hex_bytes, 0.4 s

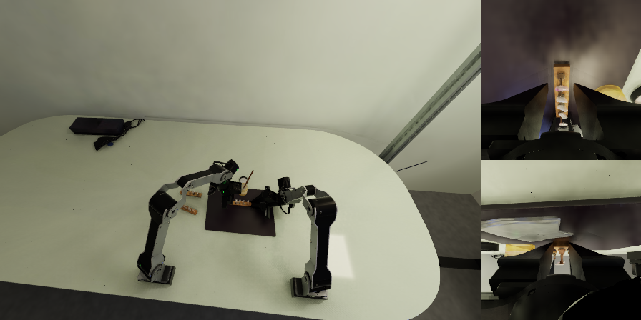R 84 890 435, -85 52 9, -10 0 -99, 20. L -18 865 443, 27 96 -3, 9 0 100, 31. Camera 905, 2 78 63, 100 -3 0

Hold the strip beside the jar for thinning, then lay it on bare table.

8028008017F67F280FFFF80B80E806800800800A33
